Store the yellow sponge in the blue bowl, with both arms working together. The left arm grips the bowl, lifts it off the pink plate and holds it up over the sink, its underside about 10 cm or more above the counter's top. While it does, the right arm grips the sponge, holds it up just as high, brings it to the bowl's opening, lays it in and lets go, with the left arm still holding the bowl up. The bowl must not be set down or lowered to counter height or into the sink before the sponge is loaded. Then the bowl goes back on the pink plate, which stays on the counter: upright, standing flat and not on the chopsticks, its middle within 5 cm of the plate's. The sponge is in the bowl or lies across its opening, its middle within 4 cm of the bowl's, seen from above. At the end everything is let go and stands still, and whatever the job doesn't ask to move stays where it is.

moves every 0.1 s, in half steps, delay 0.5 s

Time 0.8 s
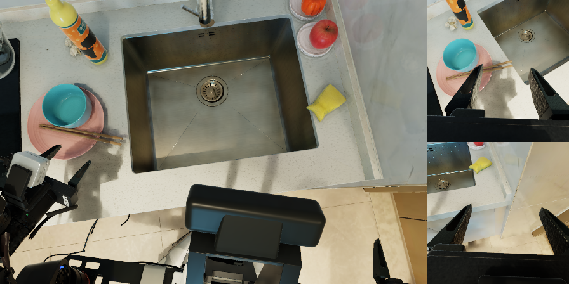C580 R587637225513541590599499486093 L430636271529556578591510459057

L455560530494504499500
L475530513
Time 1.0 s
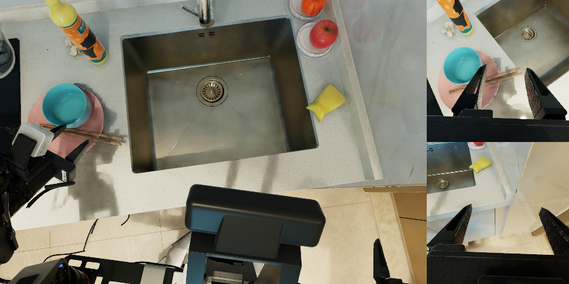C580 R587637225513541590599499486093 L427641281534558574587511452047

L487512508
L495500505
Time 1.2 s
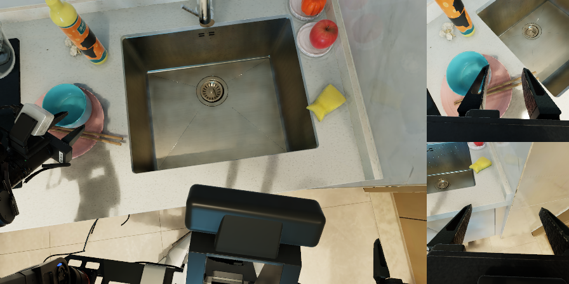C580 R587637225513541590599499486093 L422648289538559571584511446039

L497496504
L497496504
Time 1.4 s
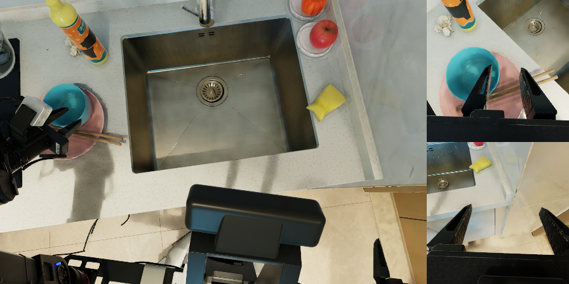C580 R587637225513541590599499486093 L417655293541561568582508444034

L497496504
L497496504
